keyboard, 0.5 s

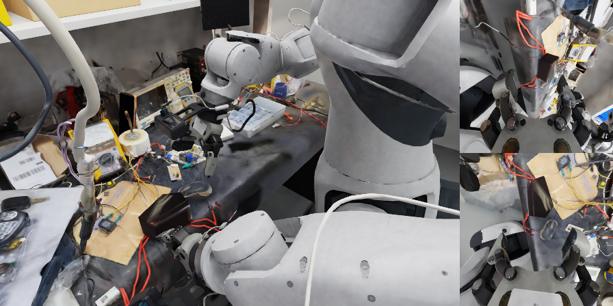R -87 407 491, -37 87 -32, -65 1 76, 113. L -102 465 293, -56 69 47, -53 -73 44, 79. Camera 562, 0 61 79, 100 0 0

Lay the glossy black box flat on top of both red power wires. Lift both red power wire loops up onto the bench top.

-
